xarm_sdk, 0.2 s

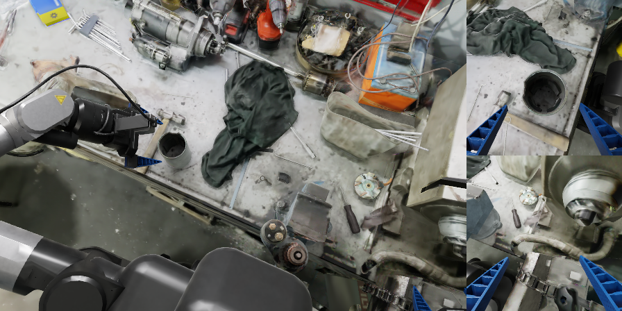R 244 -415 230, 54 20 -82, 37 -93 2, 101. L 321 306 134, 29 -60 -74, -91 -42 0, 101. Camera 141 10 996, 25 11 -96, 40 -92 0
right.set_servo_cartesian([244.2, -415.3, 229.9, 178.6, -35.1, 22.3])
right.set_gripper_position(850)
left.set_servo_cartesian([321.0, 305.8, 133.8, -179.7, -41.9, -65.1])
left.set_gripper_position(850)

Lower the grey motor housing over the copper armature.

left.set_servo_cartesian([320.3, 305.3, 133.2, -179.8, -41.8, -65.1])
